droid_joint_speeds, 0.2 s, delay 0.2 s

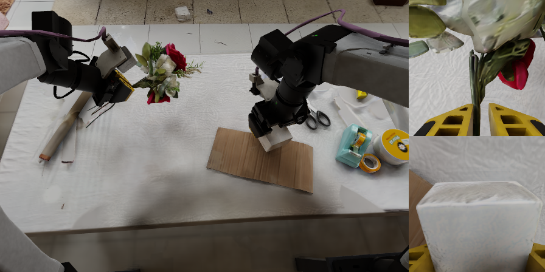R joints 30 116 91 -65 -1 11, 329 -114 64, 0 1 -100, 33 -94 -1, 59. L joints 3 116 84 -39 38 57, 446 234 81, 29 -60 -74, -88 -48 5, 12. Camera 71 76 556, 44 -5 -90, -6 -100 3

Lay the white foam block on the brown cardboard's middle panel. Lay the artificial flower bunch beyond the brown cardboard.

[0.07, -0.12, -0.19, 0.07, -0.02, 0.47, 0.49, -0.23, 0.11, 0.13, 0.09, -0.09, -0.22, 1.00]
